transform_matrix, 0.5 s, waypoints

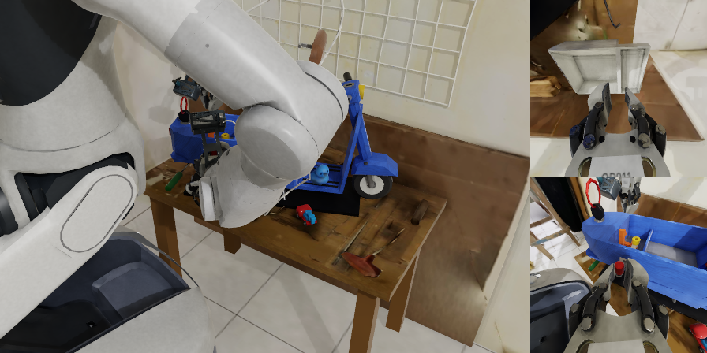R 287 -8 141, 46 87 -20, 88 -47 0, 15. L 461 254 108, 2 -1 -100, -27 96 -1, 23. Camera -219 -780 684, 54 64 -55, 76 -65 0
right matrix: 0.089 0.885 0.458 0.287 0.179 -0.466 0.866 -0.008 0.980 0.005 -0.200 0.141; gripper: 0.015
left matrix: -0.961 -0.274 0.023 0.461 -0.274 0.962 -0.006 0.254 -0.021 -0.012 -1.000 0.108; gripper: 0.023

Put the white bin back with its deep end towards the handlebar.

right gripper: 0.000
left matrix: -0.962 -0.273 0.023 0.462 -0.273 0.962 -0.007 0.255 -0.021 -0.013 -1.000 0.090; gripper: 0.024
